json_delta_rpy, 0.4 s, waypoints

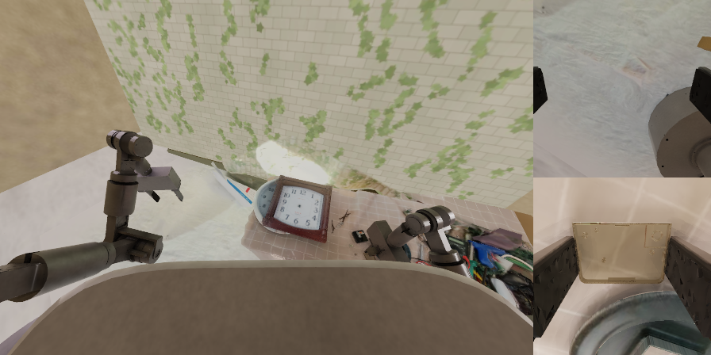R 288 -414 16, -1 -1 -100, 99 11 -1, 52. L 487 430 185, 4 -1 -100, 1 -100 1, 94. Base. Camera 57 3 815, 65 2 -76, 0 -100 -2

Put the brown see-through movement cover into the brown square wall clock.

{"right": {"position": {"x": 0.2, "y": 6.7, "z": 56.1}, "rotation": {"roll": 0.3, "pitch": -0.4, "yaw": -0.4}, "grip": 0.12}, "left": {"position": {"x": -0.4, "y": 0.1, "z": 0.0}, "rotation": {"roll": 0.0, "pitch": 0.1, "yaw": 0.0}}}
